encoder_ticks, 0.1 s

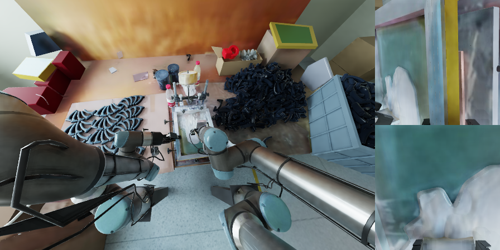R joints 111 -94 142 -169 -98 13, 389 -56 139, 53 5 -85, -10 100 0, 55. L joints 60 -71 155 -219 -125 -54, 341 86 114, 22 -79 -57, -4 58 -81, 36. Camera 106 29 741, 46 -1 -89, -1 -100 0
3309,977,3668,121,930,2196,55,2736,1235,3811,-441,622,1437,36

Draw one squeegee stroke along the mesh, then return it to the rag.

3321,943,3696,131,925,2206,16,2736,1235,3811,-441,622,1437,36
